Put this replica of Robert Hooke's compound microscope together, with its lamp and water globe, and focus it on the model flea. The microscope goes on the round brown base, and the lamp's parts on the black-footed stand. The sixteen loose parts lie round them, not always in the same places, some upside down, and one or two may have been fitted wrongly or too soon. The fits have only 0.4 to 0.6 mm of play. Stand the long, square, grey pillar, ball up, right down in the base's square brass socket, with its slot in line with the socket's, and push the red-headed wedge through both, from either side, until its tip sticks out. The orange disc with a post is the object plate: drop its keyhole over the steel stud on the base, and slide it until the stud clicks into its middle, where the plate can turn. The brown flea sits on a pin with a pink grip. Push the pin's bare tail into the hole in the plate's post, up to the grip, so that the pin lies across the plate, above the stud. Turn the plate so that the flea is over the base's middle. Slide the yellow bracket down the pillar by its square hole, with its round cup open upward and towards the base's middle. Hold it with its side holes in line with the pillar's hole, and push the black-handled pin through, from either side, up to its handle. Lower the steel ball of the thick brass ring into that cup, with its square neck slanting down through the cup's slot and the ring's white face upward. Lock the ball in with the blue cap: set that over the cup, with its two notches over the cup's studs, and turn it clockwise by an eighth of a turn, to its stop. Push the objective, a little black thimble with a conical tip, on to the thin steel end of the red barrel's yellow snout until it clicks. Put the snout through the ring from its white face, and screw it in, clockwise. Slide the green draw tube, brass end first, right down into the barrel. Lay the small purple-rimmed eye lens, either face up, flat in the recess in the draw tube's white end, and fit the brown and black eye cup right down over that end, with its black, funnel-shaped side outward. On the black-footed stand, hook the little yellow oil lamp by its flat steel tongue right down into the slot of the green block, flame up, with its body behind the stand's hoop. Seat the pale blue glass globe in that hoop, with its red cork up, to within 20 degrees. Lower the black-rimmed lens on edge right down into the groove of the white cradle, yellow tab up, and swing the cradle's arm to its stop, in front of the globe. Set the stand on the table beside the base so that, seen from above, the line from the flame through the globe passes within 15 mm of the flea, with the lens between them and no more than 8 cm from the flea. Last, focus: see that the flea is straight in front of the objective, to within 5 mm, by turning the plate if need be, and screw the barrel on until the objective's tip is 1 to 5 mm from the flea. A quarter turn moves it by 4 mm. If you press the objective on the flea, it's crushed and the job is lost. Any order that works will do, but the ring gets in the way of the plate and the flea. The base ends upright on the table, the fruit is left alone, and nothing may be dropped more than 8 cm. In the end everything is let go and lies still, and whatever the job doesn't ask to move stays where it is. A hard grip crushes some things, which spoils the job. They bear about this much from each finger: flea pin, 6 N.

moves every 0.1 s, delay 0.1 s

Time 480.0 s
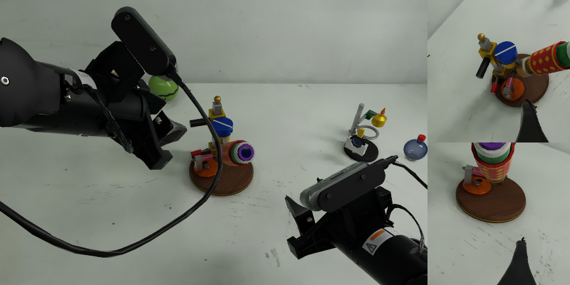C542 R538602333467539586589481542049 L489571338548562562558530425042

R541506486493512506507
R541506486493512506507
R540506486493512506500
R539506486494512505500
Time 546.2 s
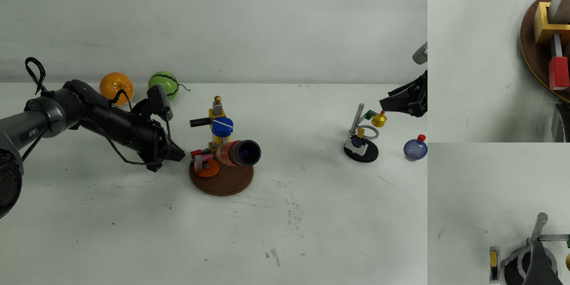C542 R585598387445564554571501571030 L487626378570569519527499404000

L508502502
L509502501
L508501501
L507501502
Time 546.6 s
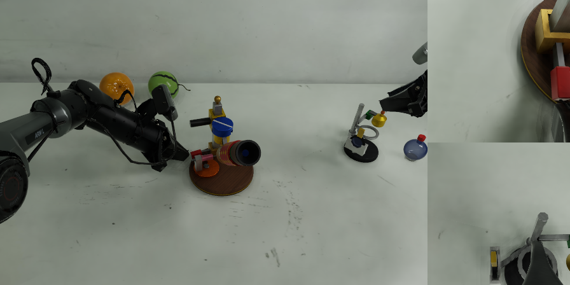C542 R584598387445564554571501571030 L490626378570569519527499404000

L507500502
L505500501
L503501500
L501502499
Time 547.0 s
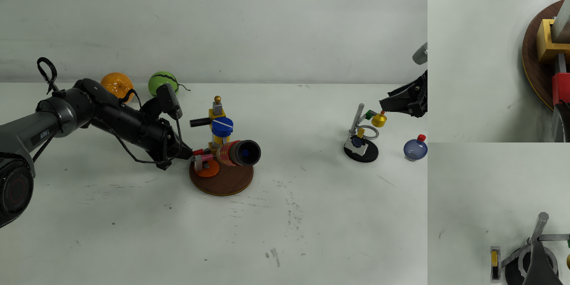C542 R584598387445564554571501571030 L491626379570569519527499404000

L501502499
L501502499
L501502499
hold
L501502499
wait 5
R497502502 L493498498
R494504503 L486495496
R490511509501500500500 L478487493499499498500
R485516513 L475479492500497496500
R487516513 L477474497501497496500
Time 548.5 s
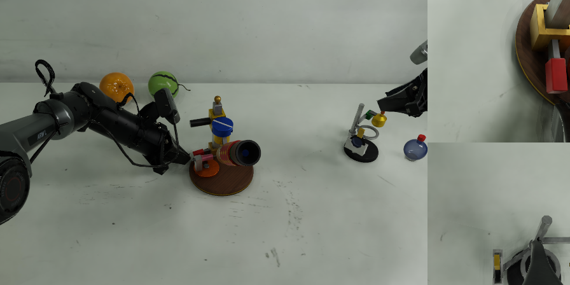C542 R583599388445564554570501571030 L489627376569570518528497404000

R489516514 L485472498501495493500
R491513514 L492474498499494491500
R492511514 L496476497499494490500
R492510513 L496477499499494491500
